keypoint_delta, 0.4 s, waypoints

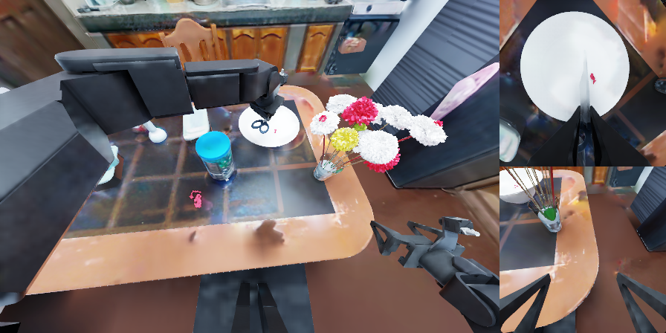R 391 407 51, 1 62 79, 100 -1 -1, 99. L 65 353 413, 20 95 23, 76 0 -64, 15. Base. Camera 509, 0 87 50, 100 0 0

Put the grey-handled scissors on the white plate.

R500500500 L513532529489501507511501488
